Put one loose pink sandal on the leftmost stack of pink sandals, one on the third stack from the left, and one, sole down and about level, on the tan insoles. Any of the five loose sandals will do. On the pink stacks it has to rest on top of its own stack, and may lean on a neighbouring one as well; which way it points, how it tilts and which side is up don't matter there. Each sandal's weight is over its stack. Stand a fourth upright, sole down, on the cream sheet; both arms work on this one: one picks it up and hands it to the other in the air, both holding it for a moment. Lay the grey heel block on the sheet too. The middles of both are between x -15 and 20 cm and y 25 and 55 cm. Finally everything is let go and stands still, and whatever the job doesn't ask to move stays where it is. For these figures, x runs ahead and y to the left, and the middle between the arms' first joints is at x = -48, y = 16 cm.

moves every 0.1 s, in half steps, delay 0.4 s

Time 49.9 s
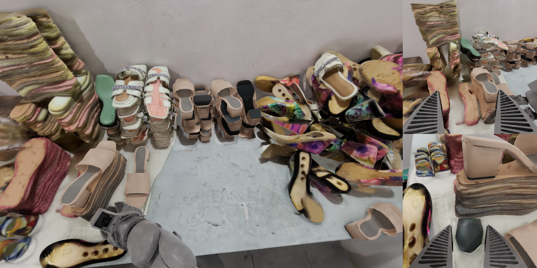C556 R424653266432570522531500595069e543588192 L381590254520546587598499478111e364503108

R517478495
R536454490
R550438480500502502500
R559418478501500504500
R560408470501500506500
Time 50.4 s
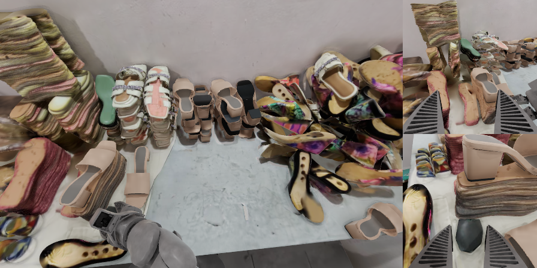C556 R425652266432570522530500595069e544587193 L381590254520546587598499478111e364503108

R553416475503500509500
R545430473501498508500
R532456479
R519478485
